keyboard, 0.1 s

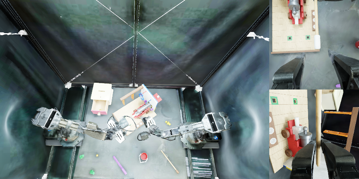R 80 1080 297, -62 51 59, -30 -86 42, 8. L -52 1037 214, 47 82 33, 58 0 -81, 44. Camera 1248, 2 90 44, 100 -2 0

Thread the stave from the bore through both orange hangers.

R> x8 L> w1
